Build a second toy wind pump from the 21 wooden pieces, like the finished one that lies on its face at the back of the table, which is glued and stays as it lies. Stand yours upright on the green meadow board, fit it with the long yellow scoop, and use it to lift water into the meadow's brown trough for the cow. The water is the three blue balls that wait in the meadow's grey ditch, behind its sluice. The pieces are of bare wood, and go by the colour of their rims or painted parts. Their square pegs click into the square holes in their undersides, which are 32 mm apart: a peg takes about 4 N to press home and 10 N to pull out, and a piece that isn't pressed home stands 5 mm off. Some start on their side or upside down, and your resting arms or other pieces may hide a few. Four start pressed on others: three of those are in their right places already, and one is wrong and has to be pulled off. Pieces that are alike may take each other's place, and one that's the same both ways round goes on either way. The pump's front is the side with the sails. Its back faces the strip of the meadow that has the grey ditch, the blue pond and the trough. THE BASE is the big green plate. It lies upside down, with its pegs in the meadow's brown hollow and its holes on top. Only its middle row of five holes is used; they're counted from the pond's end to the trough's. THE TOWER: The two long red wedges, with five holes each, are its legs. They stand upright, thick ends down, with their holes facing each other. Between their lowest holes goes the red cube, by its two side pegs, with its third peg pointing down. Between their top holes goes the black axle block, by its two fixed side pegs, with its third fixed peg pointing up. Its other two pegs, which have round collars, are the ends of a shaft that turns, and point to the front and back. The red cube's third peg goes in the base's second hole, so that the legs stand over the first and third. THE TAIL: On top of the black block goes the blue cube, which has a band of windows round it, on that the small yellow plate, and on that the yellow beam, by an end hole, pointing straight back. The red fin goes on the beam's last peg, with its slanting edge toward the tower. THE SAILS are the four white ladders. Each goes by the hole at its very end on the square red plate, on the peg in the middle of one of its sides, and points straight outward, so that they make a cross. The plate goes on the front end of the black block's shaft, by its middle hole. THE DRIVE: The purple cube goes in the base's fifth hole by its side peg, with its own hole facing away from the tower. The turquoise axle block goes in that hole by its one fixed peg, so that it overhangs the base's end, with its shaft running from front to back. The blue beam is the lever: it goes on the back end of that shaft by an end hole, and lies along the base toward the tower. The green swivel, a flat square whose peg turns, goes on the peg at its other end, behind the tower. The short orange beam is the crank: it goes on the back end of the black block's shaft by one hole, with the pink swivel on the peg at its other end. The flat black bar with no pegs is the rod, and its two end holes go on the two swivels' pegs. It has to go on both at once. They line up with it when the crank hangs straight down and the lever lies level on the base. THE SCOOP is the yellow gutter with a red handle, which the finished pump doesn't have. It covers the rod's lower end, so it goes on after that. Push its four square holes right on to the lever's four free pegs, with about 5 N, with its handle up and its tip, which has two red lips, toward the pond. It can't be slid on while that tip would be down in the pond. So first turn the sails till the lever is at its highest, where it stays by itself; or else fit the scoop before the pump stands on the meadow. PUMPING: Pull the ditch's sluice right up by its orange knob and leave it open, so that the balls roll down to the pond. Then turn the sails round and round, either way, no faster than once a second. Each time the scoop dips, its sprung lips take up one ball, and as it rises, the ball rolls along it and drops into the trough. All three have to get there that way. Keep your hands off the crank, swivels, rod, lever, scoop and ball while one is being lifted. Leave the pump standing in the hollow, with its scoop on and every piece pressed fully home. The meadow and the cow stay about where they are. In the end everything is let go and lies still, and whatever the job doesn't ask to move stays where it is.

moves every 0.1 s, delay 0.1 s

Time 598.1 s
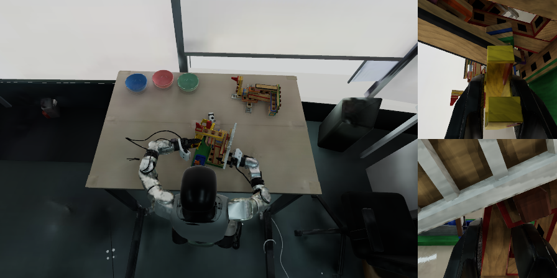C562 R514759367404500528528501596025e561746310 L496751380596514524493595471019e440730334

L506502495501500499490
L505500497
L503501497
L500503497
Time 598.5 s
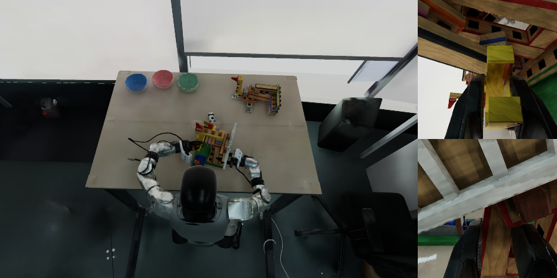C562 R514759367404500528528501596025e561746310 L498752378596514523494595471019e438731333

L499505496
L500504496
L500503497
L500502497
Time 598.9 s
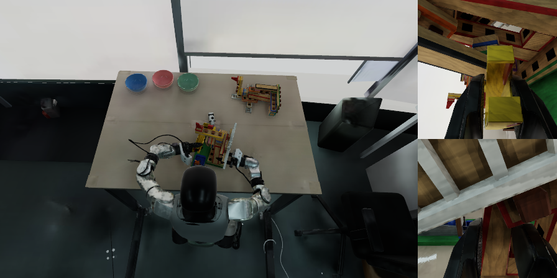C562 R514759367404500528528501596025e561746310 L497754376596514523494595471019e437732331

L500503497
L500503498
L501502498
L501501499
